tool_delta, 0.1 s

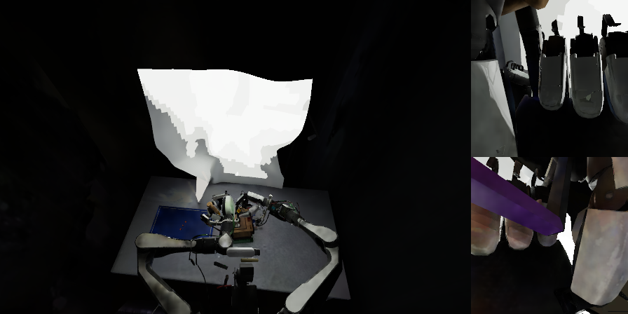R 21 997 470, -77 -34 -55, 58 -1 -81, 23, tips 43 97 69, 47 47 75, 26 76 6, 41 75 -7, 54 72 -21. L -110 921 463, -39 86 33, 41 -16 90, 17, tips 45 -92 66, 44 -48 68, 25 -71 7, 30 -78 -18, 50 -69 -22. Camera 1209, 0 77 64, 100 -1 0

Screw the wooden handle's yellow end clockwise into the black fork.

R500500500500500500477t500500500i500500500 L484522466496511509483t500500500i500500500r500500500
